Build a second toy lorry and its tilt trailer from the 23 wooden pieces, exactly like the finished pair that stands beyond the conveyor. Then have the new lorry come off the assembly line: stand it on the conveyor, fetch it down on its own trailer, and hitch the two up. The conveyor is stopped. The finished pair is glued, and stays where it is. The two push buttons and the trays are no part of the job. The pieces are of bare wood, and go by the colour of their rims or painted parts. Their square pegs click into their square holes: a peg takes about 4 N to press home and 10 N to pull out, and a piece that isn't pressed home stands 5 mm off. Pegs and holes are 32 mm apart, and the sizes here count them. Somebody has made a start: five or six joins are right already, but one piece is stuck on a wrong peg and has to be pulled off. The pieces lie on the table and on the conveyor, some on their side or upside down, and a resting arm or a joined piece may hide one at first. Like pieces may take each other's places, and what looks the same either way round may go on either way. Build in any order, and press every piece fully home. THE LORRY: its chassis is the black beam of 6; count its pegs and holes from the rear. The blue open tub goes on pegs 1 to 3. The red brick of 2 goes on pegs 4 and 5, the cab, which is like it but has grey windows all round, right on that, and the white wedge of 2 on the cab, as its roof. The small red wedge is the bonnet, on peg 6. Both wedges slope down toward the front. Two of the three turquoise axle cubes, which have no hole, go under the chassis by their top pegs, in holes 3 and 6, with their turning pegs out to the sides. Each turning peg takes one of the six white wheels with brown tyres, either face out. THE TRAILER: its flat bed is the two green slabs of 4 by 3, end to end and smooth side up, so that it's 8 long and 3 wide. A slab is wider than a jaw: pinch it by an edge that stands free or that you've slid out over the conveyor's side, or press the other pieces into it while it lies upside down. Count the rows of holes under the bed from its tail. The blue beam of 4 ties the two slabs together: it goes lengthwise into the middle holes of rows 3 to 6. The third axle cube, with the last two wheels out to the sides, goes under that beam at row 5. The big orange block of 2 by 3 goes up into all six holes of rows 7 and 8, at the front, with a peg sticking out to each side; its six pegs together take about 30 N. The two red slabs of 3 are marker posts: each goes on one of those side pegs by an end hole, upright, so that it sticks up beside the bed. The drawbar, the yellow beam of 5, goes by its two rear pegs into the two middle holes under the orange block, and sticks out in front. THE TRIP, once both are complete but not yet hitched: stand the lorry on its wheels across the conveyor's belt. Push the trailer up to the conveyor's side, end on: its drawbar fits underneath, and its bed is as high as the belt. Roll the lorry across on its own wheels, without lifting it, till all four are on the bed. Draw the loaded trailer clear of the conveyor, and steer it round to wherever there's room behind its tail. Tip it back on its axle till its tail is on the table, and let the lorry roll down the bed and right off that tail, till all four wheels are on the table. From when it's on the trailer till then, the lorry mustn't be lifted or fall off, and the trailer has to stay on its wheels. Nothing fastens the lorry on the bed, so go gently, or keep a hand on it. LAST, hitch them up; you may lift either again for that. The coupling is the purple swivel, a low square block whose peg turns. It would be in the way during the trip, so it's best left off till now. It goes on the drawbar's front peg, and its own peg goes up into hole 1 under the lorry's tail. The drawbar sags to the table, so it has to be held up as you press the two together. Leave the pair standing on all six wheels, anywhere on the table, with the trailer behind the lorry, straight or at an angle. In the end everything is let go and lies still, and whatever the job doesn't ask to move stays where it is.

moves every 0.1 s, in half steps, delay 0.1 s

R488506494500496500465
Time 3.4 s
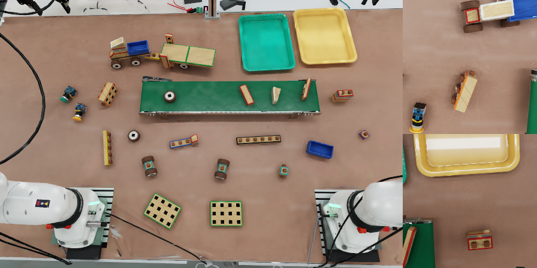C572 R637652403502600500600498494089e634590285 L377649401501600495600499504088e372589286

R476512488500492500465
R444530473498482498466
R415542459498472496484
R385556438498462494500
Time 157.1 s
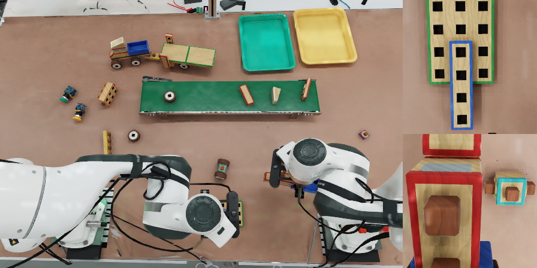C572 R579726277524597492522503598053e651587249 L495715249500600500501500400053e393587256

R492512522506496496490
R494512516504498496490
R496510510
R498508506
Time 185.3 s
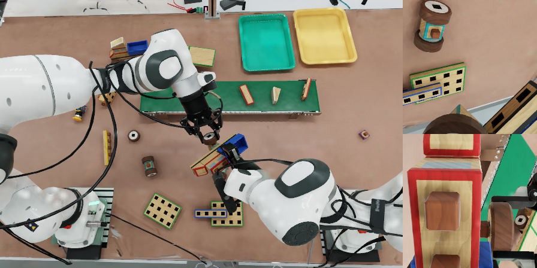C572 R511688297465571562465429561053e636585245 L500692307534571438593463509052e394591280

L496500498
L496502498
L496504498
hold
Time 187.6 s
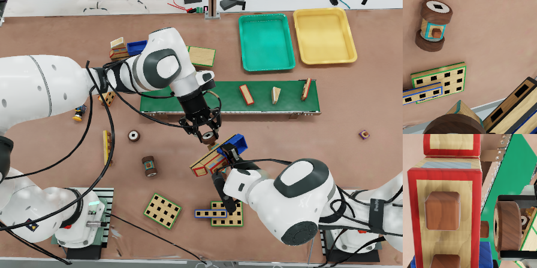C572 R511689297465571561465429562053e635585245 L499691307534571439592463509052e393591279

L508500496
L508502496
L508502496
L508502496
L508502496
L508502496
L508502498
L508500500
L508500502
L508500502
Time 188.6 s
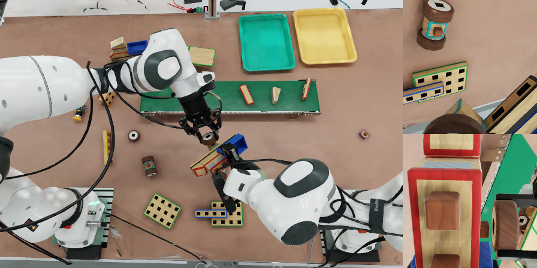C572 R511689297465571561465430562053e635585245 L500691306533571439593464509052e394591279

L506502502
L504504502
L504504502
L502504502
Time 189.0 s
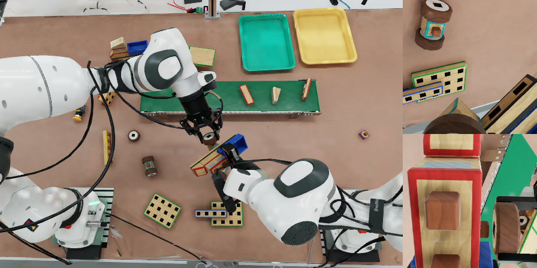C572 R511689297465571561465430562053e635585245 L500691306533572439593464508052e394591279

hold
hold
hold
hold
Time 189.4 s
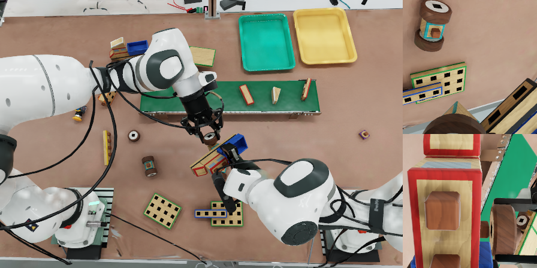C572 R511689297465571561465429562053e635585245 L501692306533571438593464509052e394591280

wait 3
L500504498
L504508494502500498490
L504510490
L504514488
L504514492
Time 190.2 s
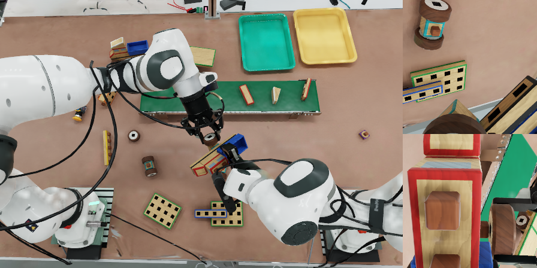C572 R511689297465571561465429562053e635585245 L501692306533571438593464508052e395591280

L502512496
L502512496
L502512496
L502512496
L502512496
L502512496
L502512494
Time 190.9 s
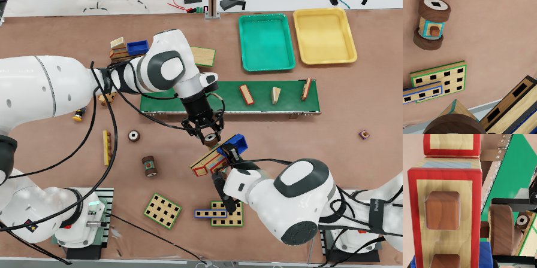C572 R511689297465571561465430562053e635585245 L501692306533572438593464508052e395591280

L500508494
L502504496
hold
hold
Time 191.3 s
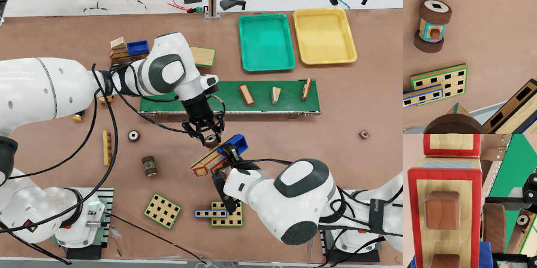C572 R511689297465571561465430562053e635585245 L501694305533572439593464508052e395591280

hold
hold
hold
hold
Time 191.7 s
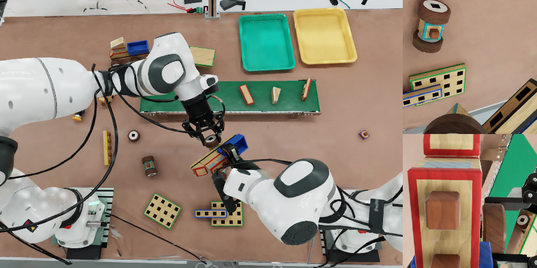C572 R511689297465571561465430562053e635585245 L502694305533572439593463508052e395591280

hold
hold
hold
hold
L498498500500500500514
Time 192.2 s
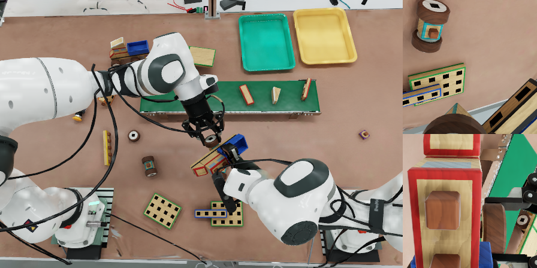C572 R511689297465571561465430562053e635585245 L502694305534571439593463508052e395591280

L498498500500500500512
L498498500500500500512
L498498500500500500506
R504504500 L500494500
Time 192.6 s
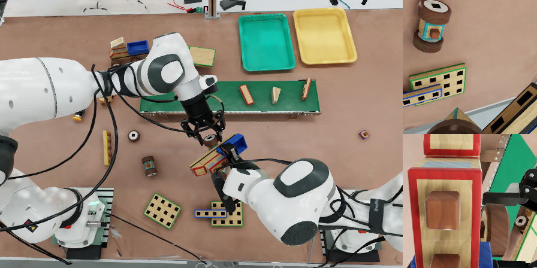C572 R511688297465571561465429562053e635585245 L501694305534571438593463508064e395591280

R508508500 L502492500
R508508500 L502492498
R508508500 L502494500
R508508500 L502494500
R506506500 L502494502
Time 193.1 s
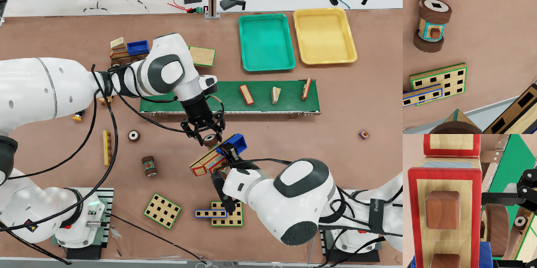C572 R511688297465571561465429562053e635585245 L501694305534571438593463508064e395591280

R504504500 L502494502
L502494502
hold
L500494504
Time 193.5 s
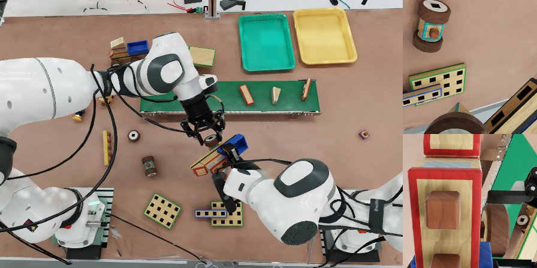C572 R511689297465571561465430562053e635585245 L501693305534571439592463508064e394591279

L498492506
L494484514
L488474522
L486470524
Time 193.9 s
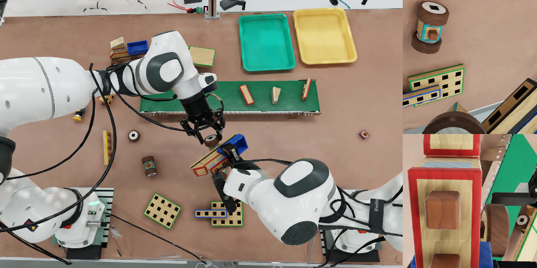C572 R511689297465571561465430562053e635585245 L501692306535571439592462508064e394591279

L484470524
L484480516
L486488510
L488496504498502504460
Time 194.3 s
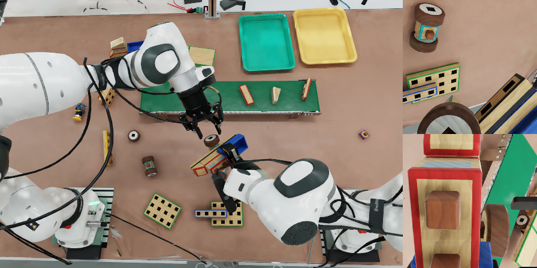C572 R511689297465571561465430562053e635585245 L500688309536571439592461509064e393590279

L490500502498502506460
L490502502500502506460
L490502502500502506460
L490502502500502506472
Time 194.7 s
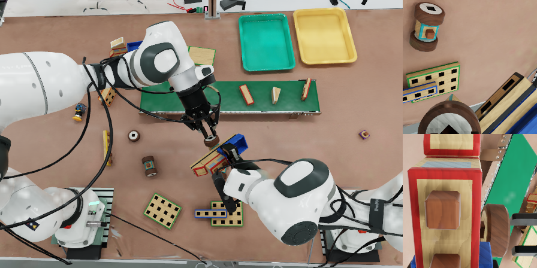C572 R511689297465571561465429562053e635585245 L500687309536570439592461509020e393590279

L492502502500502506479
L494504504
L498504502
L502504498
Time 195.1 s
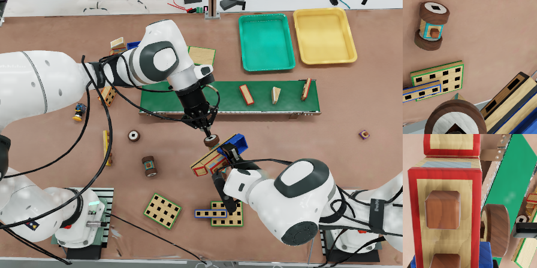C572 R511689297465571561465429562053e635585245 L499687310535571439592462509000e393590279

L504506496
L506508494
L506510494
L506512496
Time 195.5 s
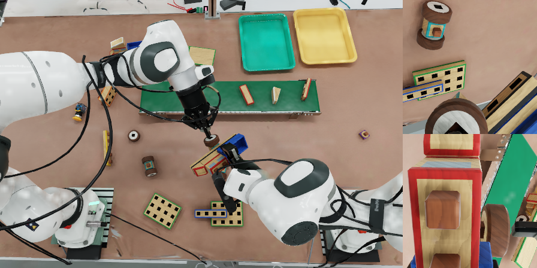C572 R511689297465571561465429562053e635585245 L499687309534571438593463508000e393590279

L506514496
L506516498
L506518498
L506518498
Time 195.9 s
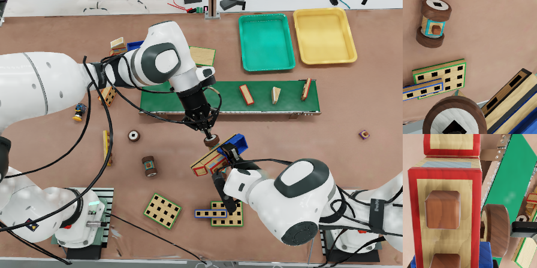C572 R511689297465571561465429562053e635585245 L499687308533571438593464508000e393590279

L506518500
R498496502 L506522496
R496490504502500502490 L508526492
R496484508 L508530488500500500500
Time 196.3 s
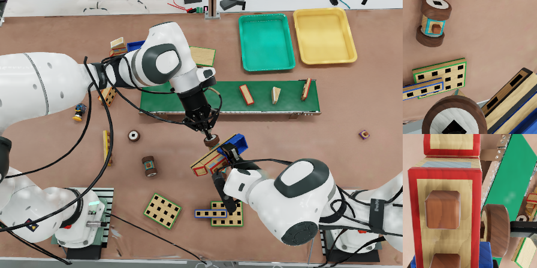C572 R511689297465571561465429562053e635585245 L499688307533571438593464508000e393591279

R494480512504502502490 L508532486
R492476514 L508532486498500500500
R490472516504502504490 L508534484
R490472516504502504490 L508534484
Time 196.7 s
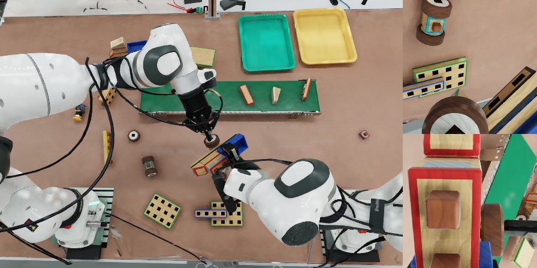C572 R511689297465571562465429561053e635585245 L499688306532571437593464507000e393591279

R490472516504502504490 L508532486
R490472516504502504490 L508532486
R490472516504502504490 L508530486
R494482512 L506524492
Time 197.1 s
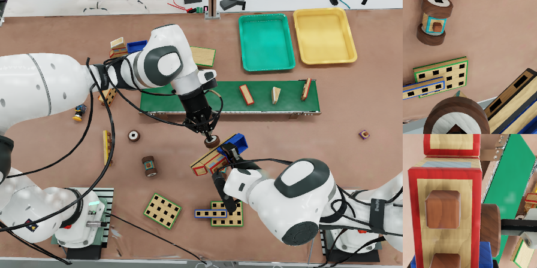C572 R511688297465570562466429561053e635585245 L499689306532571437593464507000e394591279

R496490506502500500490 L506520498500498498500
R498496502 L506516500
R500504496500500498490 L506514504502496496500
R500504494 L506514502
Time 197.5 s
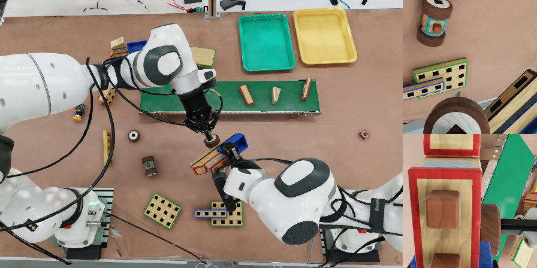C572 R511688297465570562466429562053e635585245 L499689307532571438593464507000e394591279

R500504494 L506516502
R500504494 L506514502
R500504494 L506514500
R500504494 L506514500
R500504494 L506514500
R500504494 L504514498
R500506494 L504512496
R500504496 L504508494
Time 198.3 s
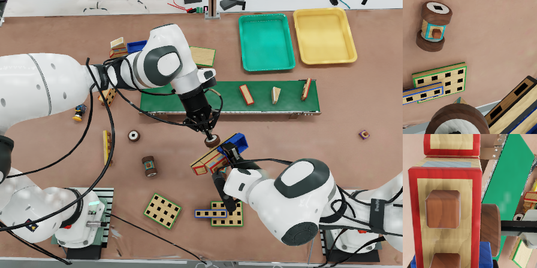C572 R511688297465570562466429561053e635585245 L500690308533572439593464508000e394591279

R498504496 L504506494
R498502498 L502504496
R496500498 L500502496
R496500498
